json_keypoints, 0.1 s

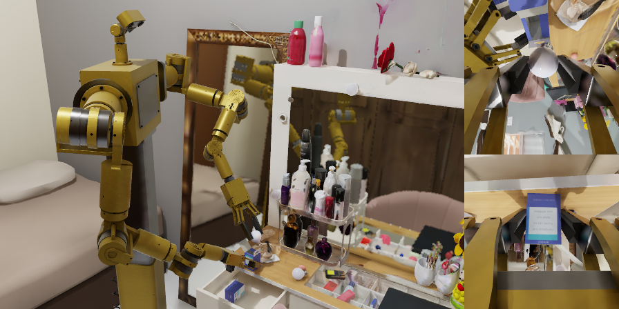R 415 -40 143, 47 68 -57, -82 57 -1, 46. L 425 -33 263, 46 -40 -79, 69 73 4, 40. Camera 479 -1436 1104, -9 93 -34, 99 10 0
{"right": {"points": [358.3, -121.7, 211.2, 441.9, -59.1, 143.6, 387.8, -21.8, 143.1]}, "left": {"points": [369.3, 14.6, 358.4, 445.4, -11.3, 264.5, 404.4, -54.7, 262.2]}}

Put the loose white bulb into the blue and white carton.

{"right": {"points": [358.4, -121.7, 211.3, 440.4, -57.9, 143.8, 389.5, -22.9, 143.3]}, "left": {"points": [362.9, 10.3, 347.7, 431.4, -11.2, 247.8, 400.5, -55.6, 250.9]}}
